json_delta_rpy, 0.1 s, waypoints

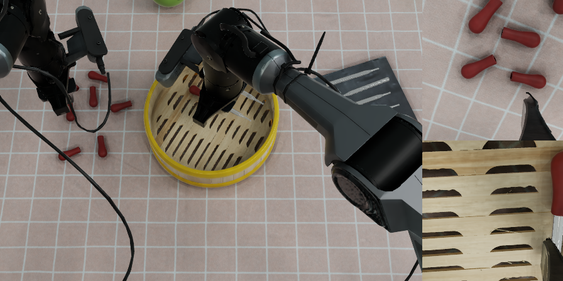R 358 -6 44, 5 0 -100, 83 -56 4, 12. L 369 246 84, -2 0 -100, -95 -32 2, 28. Camera -14 6 865, 35 1 -94, -3 -100 -2

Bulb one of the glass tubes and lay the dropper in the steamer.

{"right": {"position": {"x": -1.8, "y": -4.3, "z": 23.9}, "rotation": {"roll": 0.1, "pitch": 0.2, "yaw": 0.1}}, "left": {"position": {"x": -0.9, "y": 0.4, "z": -0.1}, "rotation": {"roll": 0.2, "pitch": -0.4, "yaw": -0.3}, "grip": 0.29}}
